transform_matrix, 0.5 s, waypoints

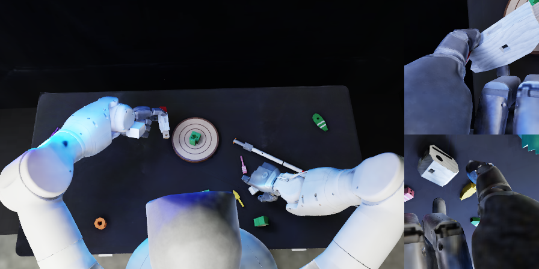R 325 -181 55, 0 0 -100, -85 -52 0, 46, tips -51 -67 203, -49 -125 203, -26 -75 100, -5 -78 94, 13 -85 83. L 549 128 148, 15 -90 -41, -3 41 -91, 35, tips -44 75 197, -45 119 198, -25 77 99, -4 79 94, 15 84 84. Camera 67 -8 1231, 36 0 -93, -1 -100 -1
right matrix: 0.522 -0.853 -0.003 0.325 -0.853 -0.522 0.002 -0.181 -0.003 0.001 -1.000 0.055; gripper: 0.046; thumb: -0.051 -0.067 0.203; index: -0.049 -0.125 0.203; middle: -0.026 -0.075 0.100; ring: -0.005 -0.078 0.094; little: 0.013 -0.085 0.083
left matrix: -0.988 -0.029 0.152 0.549 -0.150 0.413 -0.898 0.128 -0.037 -0.910 -0.412 0.148; gripper: 0.035; thumb: -0.044 0.075 0.197; index: -0.045 0.119 0.198; middle: -0.025 0.077 0.099; ring: -0.004 0.079 0.094; little: 0.015 0.084 0.084

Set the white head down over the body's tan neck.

right matrix: 0.523 -0.853 -0.003 0.334 -0.853 -0.523 0.002 -0.181 -0.003 0.001 -1.000 0.032; gripper: 0.039; thumb: -0.049 -0.070 0.202; index: -0.048 -0.120 0.202
left matrix: -0.988 -0.028 0.153 0.550 -0.151 0.412 -0.899 0.128 -0.038 -0.911 -0.411 0.148; gripper: 0.000
